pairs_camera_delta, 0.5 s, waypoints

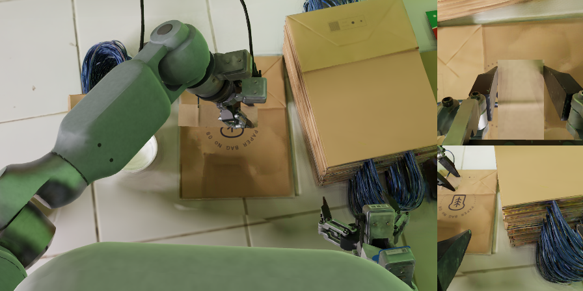R 231 85 991, -6 -59 80, 100 -10 0, 101. L 65 -60 1147, 43 28 86, -2 95 -30, 43. Camera 1196, 0 -27 -96

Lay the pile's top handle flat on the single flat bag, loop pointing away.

L: position x=+30 y=+28 z=+79 rotation rx=-1.8 ry=-0.4 rz=-0.5 grip=-13
